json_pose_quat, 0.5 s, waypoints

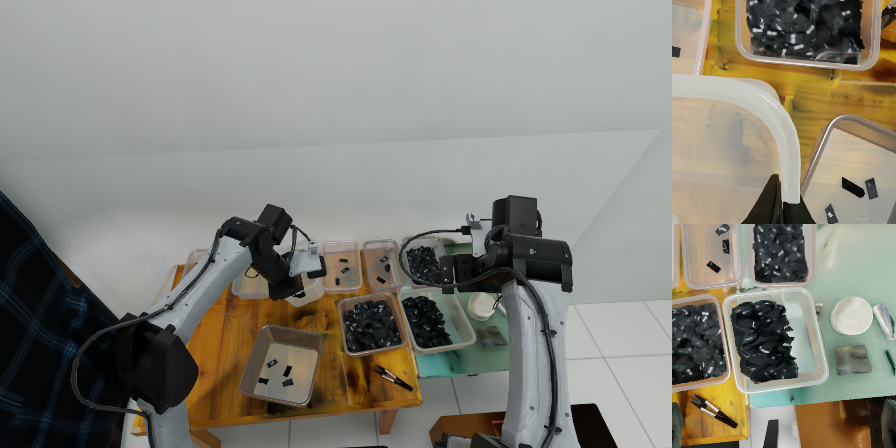R 281 -316 314, 48 -2 -88, -3 -100 0, 98. L 345 31 186, 1 -40 -91, -98 -18 7, 2. Camera -88 -58 887, 68 0 -74, -4 -100 -3
{"right": {"position": [0.281, -0.316, 0.314], "rotation": [0.004, 0.969, -0.015, 0.248], "gripper": 0.098}, "left": {"position": [0.345, 0.031, 0.186], "rotation": [0.156, 0.756, -0.622, 0.134], "gripper": 0.002}}

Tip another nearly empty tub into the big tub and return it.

{"left": {"position": [0.412, 0.064, 0.154], "rotation": [0.007, 0.714, -0.697, 0.069], "gripper": 0.000}}
